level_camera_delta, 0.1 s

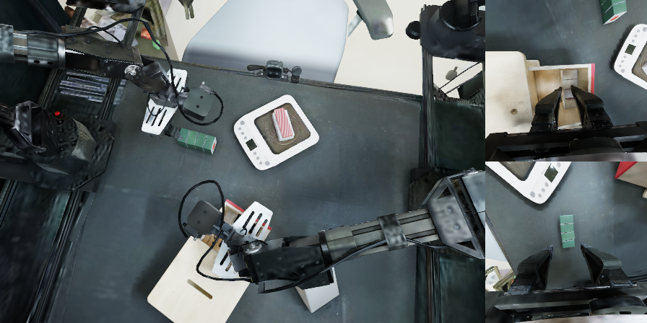R -136 649 290, 25 96 -9, -33 0 -94, 56. L -12 676 50, -17 94 31, 53 -17 83, 16. Camera 745, 0 96 30, 100 0 0

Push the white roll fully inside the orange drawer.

R500500500500500500500 L497507500500500500501
